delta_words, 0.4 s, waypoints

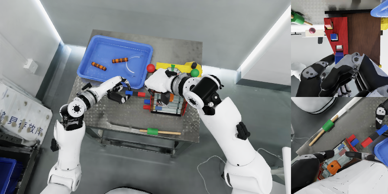R 33 611 267, -9 99 -14, -65 5 76, 21, tips -5 116 210, -5 154 203, -15 117 145, -33 120 143, -51 125 142. L -66 690 324, 97 23 -11, 12 -4 99, 13, tips 86 107 175, 86 153 179, 74 120 126, 90 120 117, 107 125 111. Camera 799, 0 91 41, 100 0 0

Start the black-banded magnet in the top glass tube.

R up 1 tipaway 0 open 7t500501500i500499500 L right 12 down 6 near 1 tipnear 2 tipright 1 close 13t500500500i500500500
